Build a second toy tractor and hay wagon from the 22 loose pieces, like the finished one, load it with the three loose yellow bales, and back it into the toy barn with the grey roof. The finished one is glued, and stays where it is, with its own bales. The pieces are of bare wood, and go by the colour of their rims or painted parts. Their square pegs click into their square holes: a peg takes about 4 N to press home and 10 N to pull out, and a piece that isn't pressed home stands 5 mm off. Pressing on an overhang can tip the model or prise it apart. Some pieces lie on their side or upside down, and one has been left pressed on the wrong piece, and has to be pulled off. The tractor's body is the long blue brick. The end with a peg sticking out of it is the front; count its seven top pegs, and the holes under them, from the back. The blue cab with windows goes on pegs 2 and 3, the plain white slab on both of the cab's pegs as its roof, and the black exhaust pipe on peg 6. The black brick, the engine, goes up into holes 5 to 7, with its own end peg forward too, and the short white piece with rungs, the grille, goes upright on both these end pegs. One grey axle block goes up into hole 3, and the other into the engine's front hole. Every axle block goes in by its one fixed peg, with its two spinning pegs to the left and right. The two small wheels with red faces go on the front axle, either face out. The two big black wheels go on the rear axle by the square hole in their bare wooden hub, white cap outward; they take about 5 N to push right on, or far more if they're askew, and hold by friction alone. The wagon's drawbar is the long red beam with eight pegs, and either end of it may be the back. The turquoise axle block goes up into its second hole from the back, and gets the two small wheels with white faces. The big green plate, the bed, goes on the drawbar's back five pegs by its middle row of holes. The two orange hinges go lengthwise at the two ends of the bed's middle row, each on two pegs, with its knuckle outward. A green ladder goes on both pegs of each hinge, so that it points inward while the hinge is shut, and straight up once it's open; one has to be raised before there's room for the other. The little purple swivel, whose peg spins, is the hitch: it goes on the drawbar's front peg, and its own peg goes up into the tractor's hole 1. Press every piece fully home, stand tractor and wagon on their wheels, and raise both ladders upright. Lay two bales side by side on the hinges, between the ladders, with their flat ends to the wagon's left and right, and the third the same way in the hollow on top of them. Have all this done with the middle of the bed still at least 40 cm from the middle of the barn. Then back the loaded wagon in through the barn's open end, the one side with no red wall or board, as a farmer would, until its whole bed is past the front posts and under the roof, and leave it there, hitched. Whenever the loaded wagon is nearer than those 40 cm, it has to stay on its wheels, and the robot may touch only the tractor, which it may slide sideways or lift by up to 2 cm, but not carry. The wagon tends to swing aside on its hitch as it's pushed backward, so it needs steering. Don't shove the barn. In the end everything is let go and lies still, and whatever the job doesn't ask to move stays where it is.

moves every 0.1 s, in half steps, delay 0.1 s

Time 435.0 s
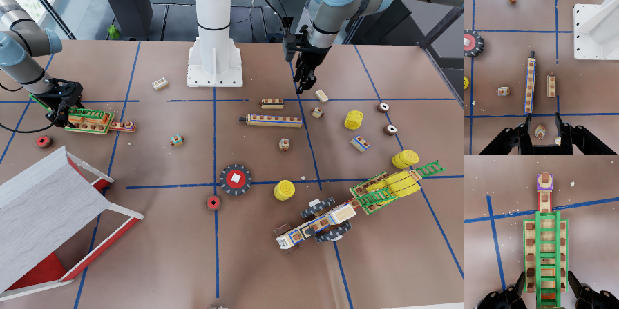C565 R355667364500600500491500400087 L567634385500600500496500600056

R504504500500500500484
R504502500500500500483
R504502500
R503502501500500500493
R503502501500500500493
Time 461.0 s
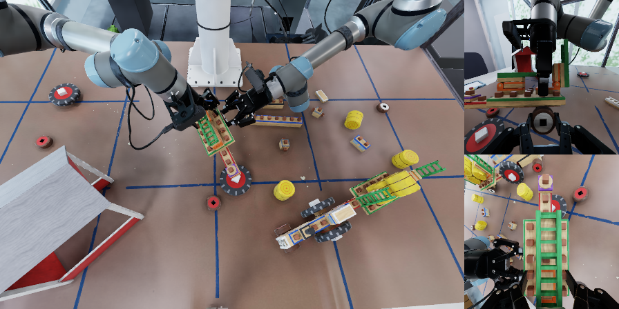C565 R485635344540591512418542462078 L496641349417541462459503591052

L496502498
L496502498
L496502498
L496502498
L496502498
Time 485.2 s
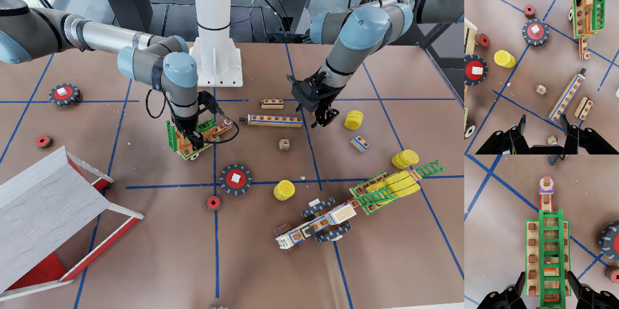C565 R466657335490599491565500424087 L569635349500600500447500585076

R506428506 L459526533500428500480
R502376506501512497500 L444536546500390500480
R493332504501524497500 L434542552500362500490
R482302505501540494500 L434542552500346500493
R472284504501550494500 L434540552498336501500
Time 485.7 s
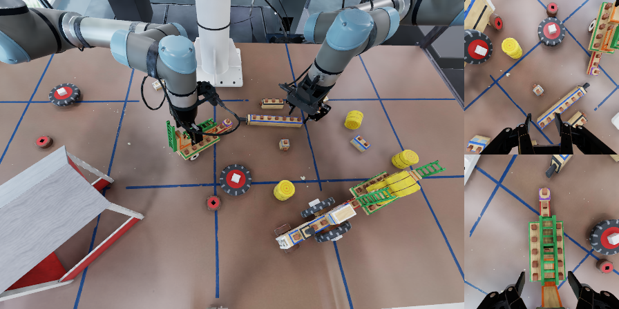C565 R466645336490599491562499422087 L563638353500600500418500558056

R453278504500560493500 L436540548498330501500
R435278506502568492500 L438538547498326501500
R403294508501574490500 L436538548498322501500
R376310511501580490500 L437538550501318502500
R341356512501582490500 L434540552501312502500
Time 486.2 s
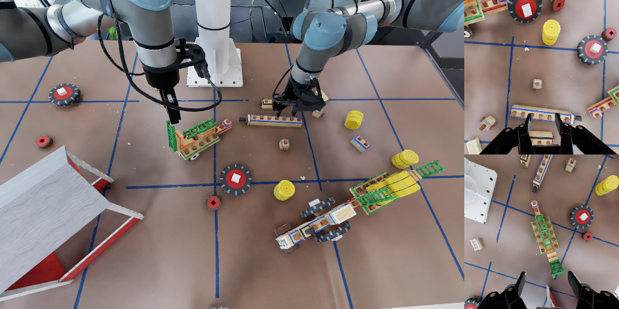C565 R458613337492600495535498406087 L554644360500600500402500481056

R313398515501584490500 L430542554501308502500
R304472516501584490500 L425548560500306500500
R302532518501582490500 L416556566500302500500
R326596514501578490500 L425572557500330500500
R349640513501574490500 L434586552500358500500
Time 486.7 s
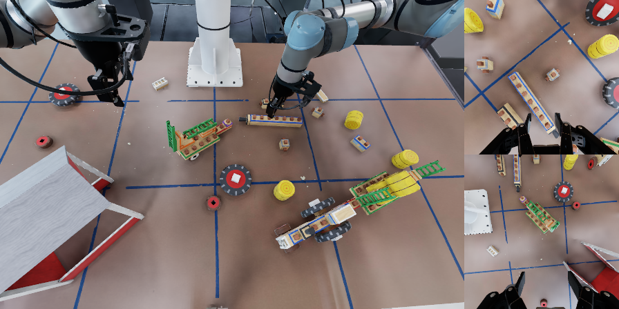C565 R432601339495600498493498400087 L546649367500600500446500416056

R382662509502564492500 L449574540498396501500
R408672509502556492500 L465558527498432501500
R433662507502544496500 L481534515498462501500
R451646505502534496500 L490518506500482500500
R467604504501524497500 L495508503500492500500
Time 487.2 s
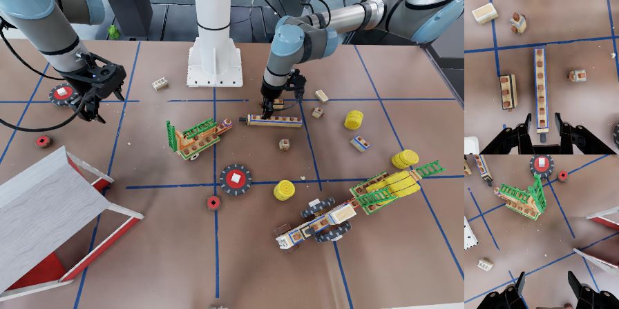C565 R415624340500600500461500408087 L539659372500600500494500400056

R481568503502514499500 L497504499
R487538501500508500500 L497500499
R493520500 L499500498
R496512500
R497508499
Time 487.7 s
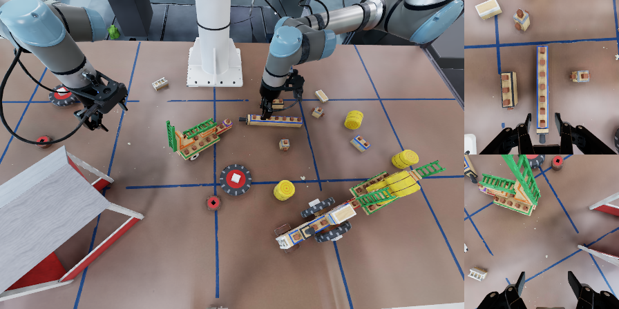C565 R412634341500600500454500411087 L538660372500600500497500400056

R497504499
hold
hold
hold
hold
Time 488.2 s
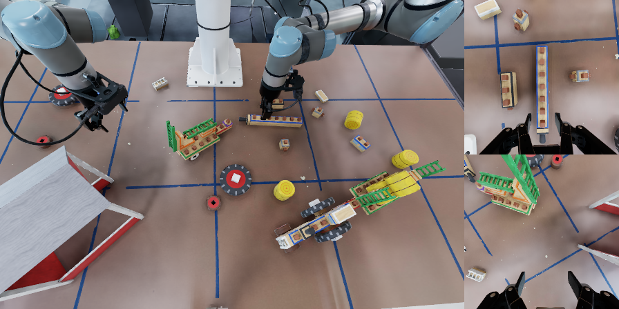C565 R412635341500600500454500411087 L538660372500600500496500400056

L502528499500498500487
L503558501502498499487
L503574501502498499487
L501582502
L501568502500500500491
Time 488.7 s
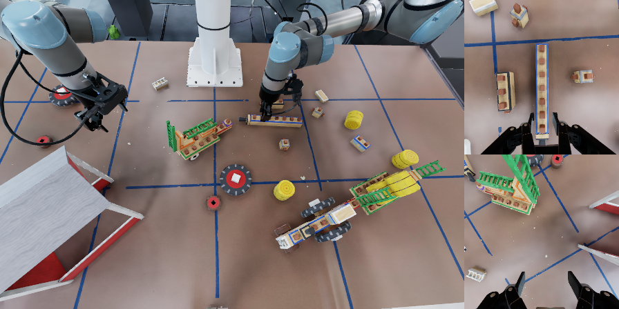C565 R412635341500600500454500411087 L539663372500600500497500400045

L499552503500500500494
L499534503500500500494
L499520503500500500494
L499510503500500500487
L499506503500500500488
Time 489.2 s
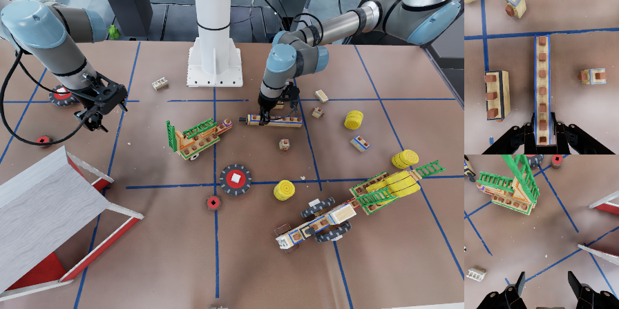C565 R412634341500600500454500411087 L539672372500600500497500400036

L498504501500500500488
L498502501500498500488
L498500501500498500492
L498500501500500500492
L499500503500500500492
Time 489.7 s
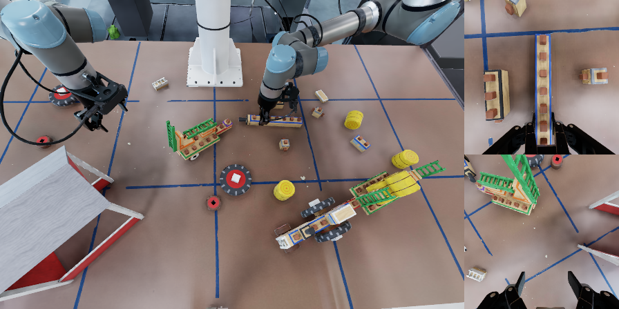C565 R412634341500600500454500411087 L539672372500600500497500400033

hold
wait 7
R528478503498494497464 L500468500
R556454507495490492464 L499434498
R597416511489478486464 L488386484494498513490
R631386516483468478490 L479346468486496523490
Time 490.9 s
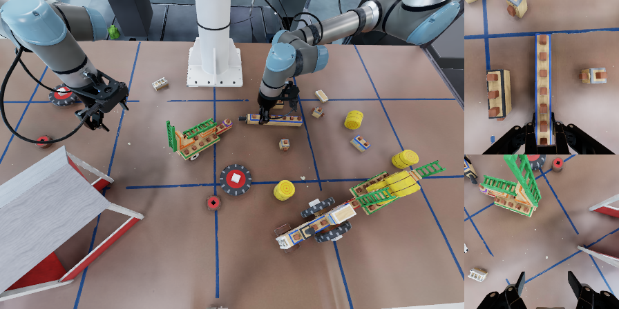C565 R415632341501600499455500411080 L538670373500600500497500400032

R657364518479458471479 L467318452475494540490
R672352520473450465495 L459302440469492551490
R680344522470442460500 L452292433462490563490
R683340523467438457500 L449286428457490570490
R686338523465434456500 L448284426455488574490
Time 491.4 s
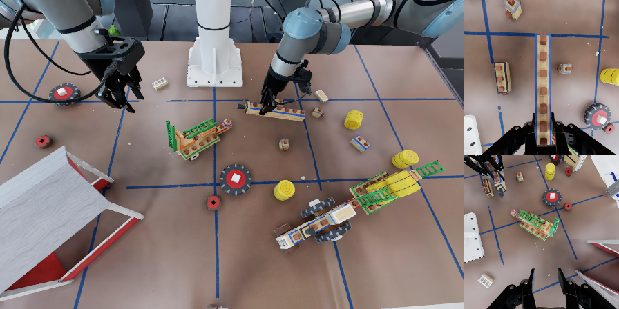C565 R437613343518598490475494403051 L533644365480597488501488401032

R686336523464432454500 L448282426453488578490
R686336523464432454500 L449280428454488577490
R684334524464432454500 L450280430456488576490
R685334526466436455500 L455294434459490566490
R685336526469438458500 L458306439466492558490
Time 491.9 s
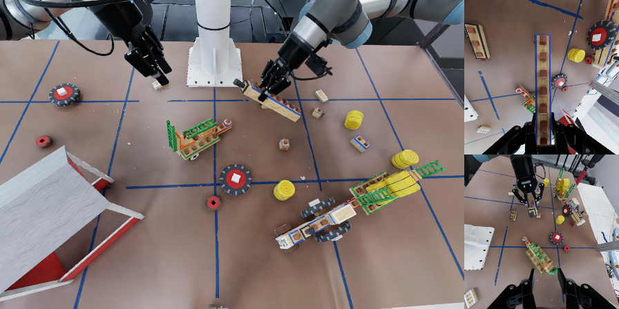C565 R465589346545588483506478403051 L525613354447577464516468407032

R676348523472448463500 L467334448471494544490
R668358521475454468500 L471356455478496536490
R646400513483468478500 L479396468486496523490
R629438508488476484500 L487432480491498515490
R591468506492486491500 L494458490495498508490
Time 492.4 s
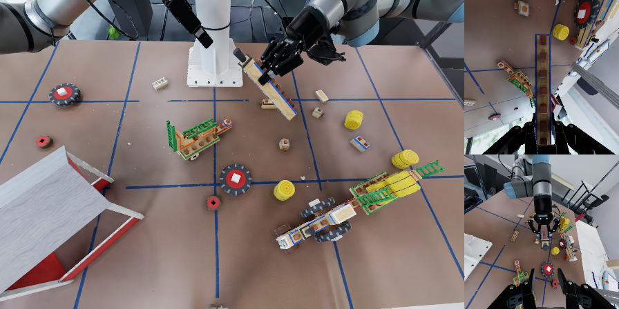C565 R491567349564576487526462411051 L520590347433557453527460412032

R562488503497492495500 L497476495
R534496502 L499484498
R517498501 L499488498
R510500501 L502492499
R506500501 L502496499
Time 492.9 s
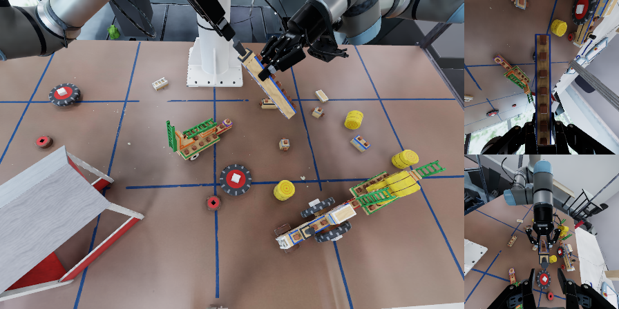C565 R500564350567573488529460413051 L519587346431555452529460413032

hold
hold
hold
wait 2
R515518497500500500491
R533534496500500500491
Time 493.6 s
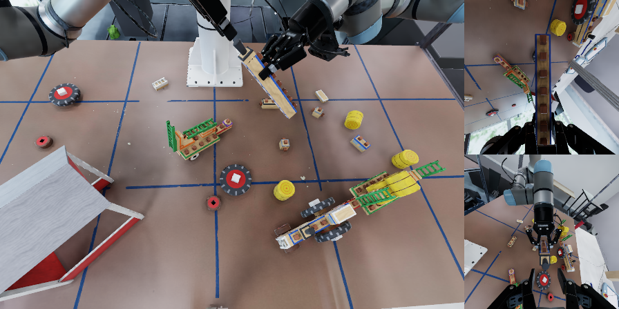C565 R501564350567573488529460413051 L519586346432555452529460413032

R546548494500500500491
R555556493
R552554493
R545548492
R534538495500500500494
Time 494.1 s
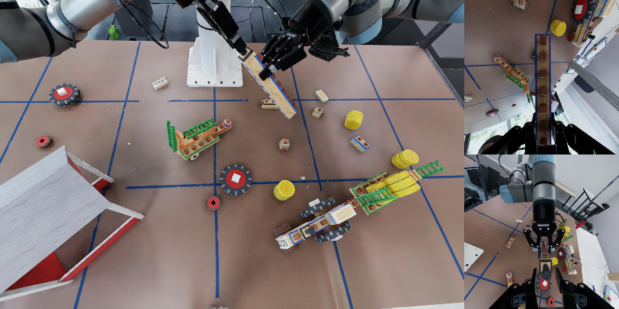C565 R507571349567573488529460413042 L519586346432555452529460413032

R526528495500500500494
R518518498500500500494
R511510498
R506506498500500500487
R504502500500500500487
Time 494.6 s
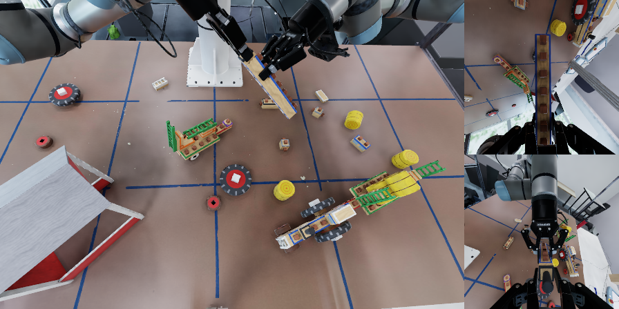C565 R511575348567573488529460413036 L519586346432555452529460413032

R502500499500500500487
hold
R500500500500500500493
R500500500500500500493
R500500500500500500493
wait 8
R497496499
R496494500
R491490501
R489488502
R487486501
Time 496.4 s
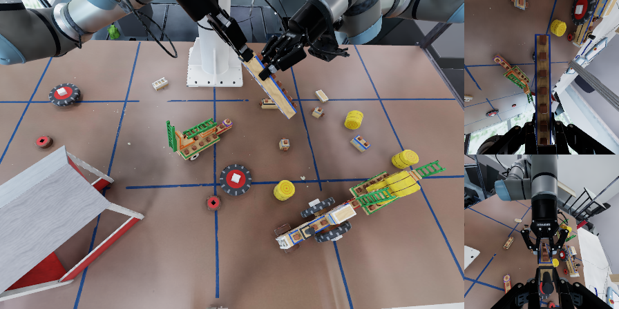C565 R511575348567574488529460413031 L519586346431555452529460413032

R487484501
R479478501
R475474502
R469468503
R466466505
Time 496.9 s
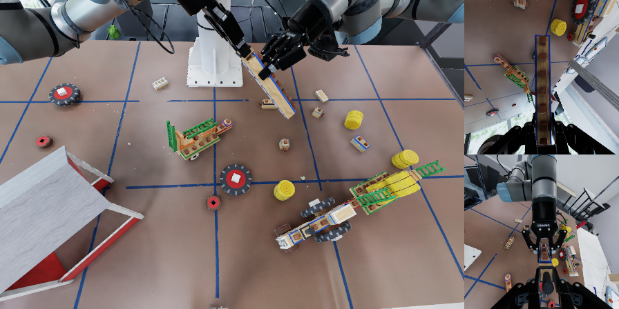C565 R509573349567573488529460413031 L519586346431555452529460413032

R472474504
R479482501
R486490500
R490494499
R493498500
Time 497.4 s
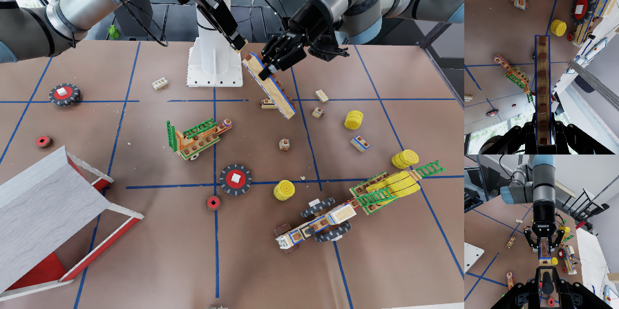C565 R506569349567573488529460413031 L519586346432555452529460413032

R494498499
R496500498
hold
hold
hold
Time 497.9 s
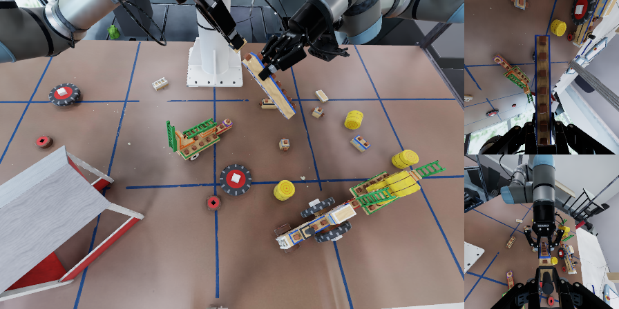C565 R505569349567573488529460413031 L519586346432555452529460413032

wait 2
L512524516504502495490
L524548530507502488490
L545588555515502476490
L559620577522504464490
L571642592531504452490
L580656603537506443490
L586664609542506435490
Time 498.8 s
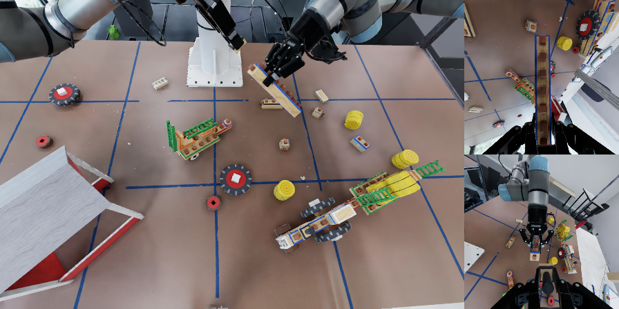C565 R505569349567573488529460413031 L526600354440568458523464410032

L591668613546506430490
L592668614547506429490
L593668616548506427490
L592666614547506429490
L591662613545506433490
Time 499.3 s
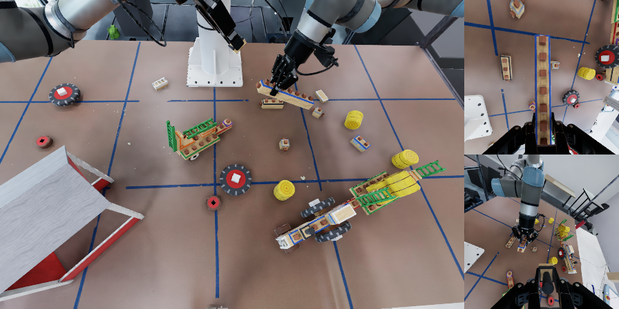C565 R505569349567574488529460413031 L539626370468592478510480403032

L584654605539506442490
L578646595533504451490
L560628575523504466490
L543616556515502476490
L528584537510502486490
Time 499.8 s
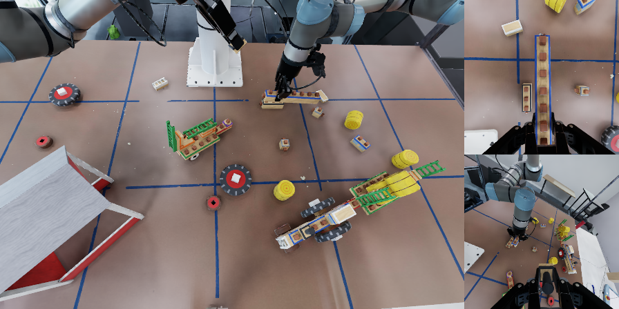C565 R505569349567573488529460413031 L551648384495600496504497400032

L517556522506500491490
L509530511
L504516507
L502508503
L499504503
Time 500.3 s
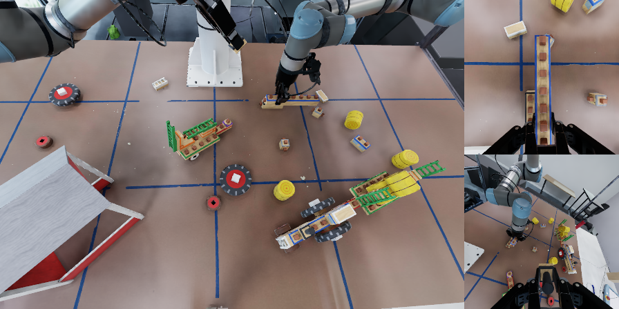C565 R505569349567573488529460413031 L554657387500600500504500400032

hold
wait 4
L501502523
L499504546499502498490
L498514553
L498522553
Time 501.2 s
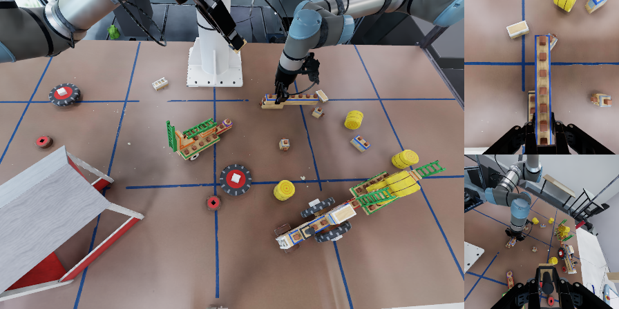C565 R505569349567574488529460413031 L554658390501600500504500400032

L499520539
L499514524
L500508512
L502504506
hold
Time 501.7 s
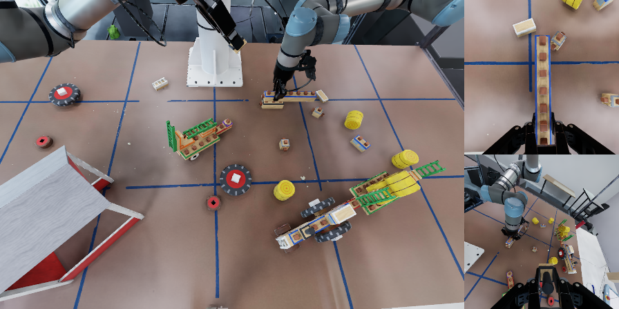C565 R505569349567574488529460413031 L553660396501600500503500400032

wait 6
L499500498
L499502498
hold
L499504498
L499504498
L499504498
L500504500
L500504500
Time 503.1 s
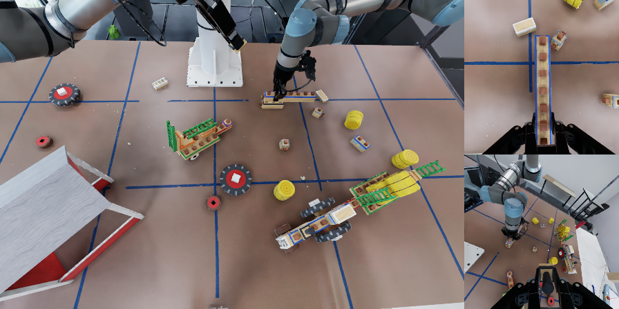C565 R505569349567574488529460413031 L554661396501600500503500400032

L500504500
L500504500
L500504500
L500506500
L500506500
L500506500
L500506500
L500508500
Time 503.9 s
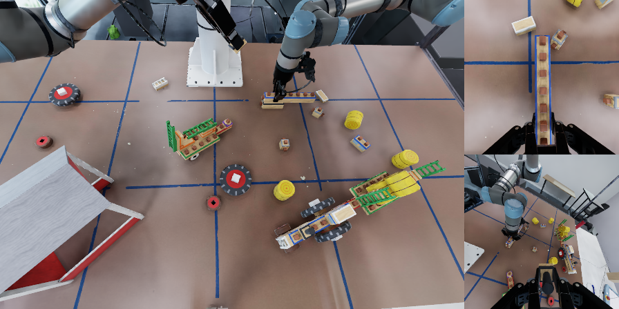C565 R505569349567574488529460413031 L554662396501600500503500400032

L500508500
L500506500
L498506501
L498506501
L498508501
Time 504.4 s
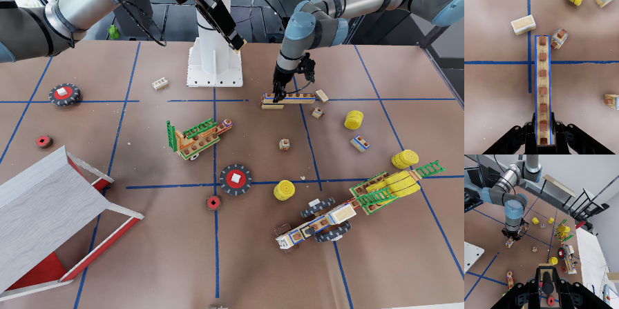C565 R505569349567574488529460413031 L554663395501600500503500400032

L499508503
L499508503
L501508502
L501508502
L501508502
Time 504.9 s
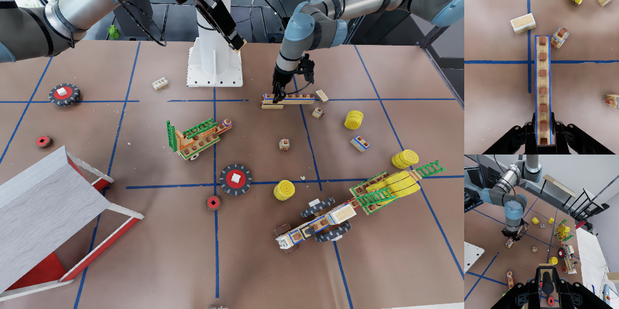C565 R505569349567574488529460413031 L554664395501600500503500400032

L500506500
L501508502
L500500500
hold
hold
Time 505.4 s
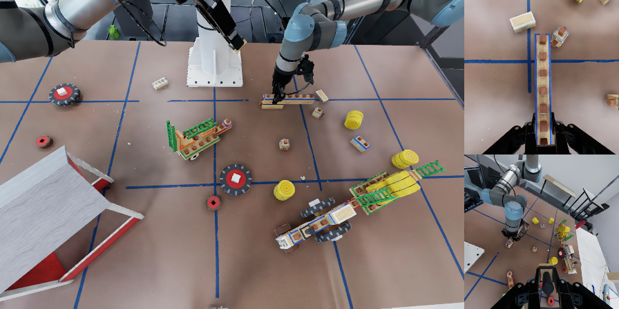C565 R505569349567574488529460413031 L553664395501600500503500400033

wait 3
L499466487
L494436473
L480432418
L467436367
L455452322
L450466292
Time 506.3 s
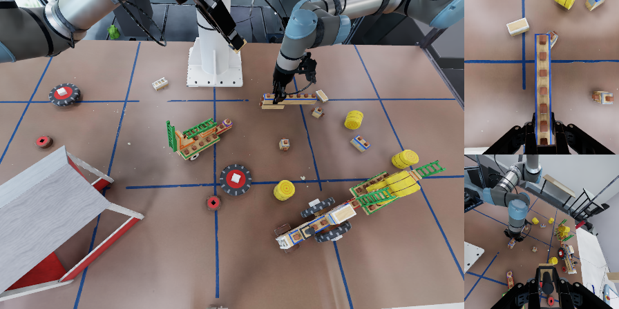C565 R505569349567574488529460413031 L551658387501600500503500400032

L446472275501500502490
L444474268
L446476275
L448478286
L460500326
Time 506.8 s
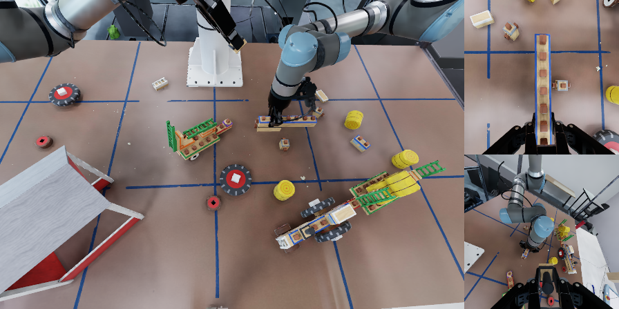C565 R505569349567573488529460413031 L543654355500600500503500400032

L468520361
L479524409
L488520444
L493512471
L497504485
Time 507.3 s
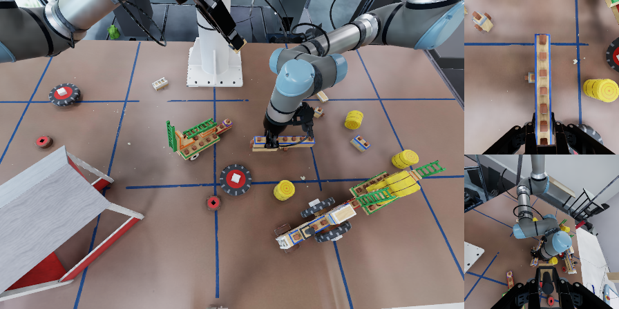C565 R505569349567573488529460413031 L539656337500600500503500400032

L500500493
L500498496
hold
hold
hold
